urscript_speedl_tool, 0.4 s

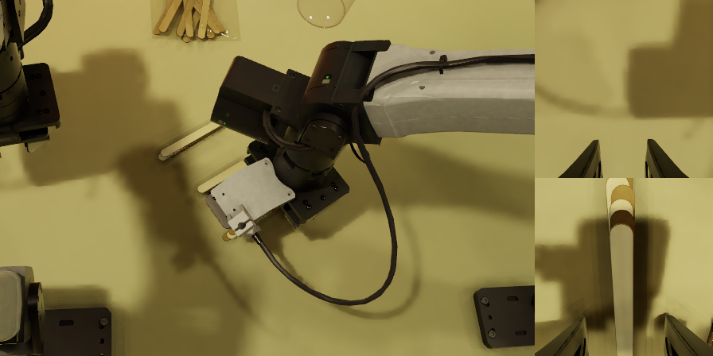R 161 694 282, 2 100 0, -60 1 80, 48. L -136 639 297, 0 100 -1, 95 0 30, 30. Camera 711, 19 90 40, 98 -20 0

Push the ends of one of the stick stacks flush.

speedl(in_tool([-0.007, 0.002, -0.063, 0.01, 0.01, 0.12]), a=5) # right
rq_move(126) # right
speedl(in_tool([-0.119, 0.144, 0.001, -0.16, 0.02, -0.30]), a=5) # left
rq_move(255) # left
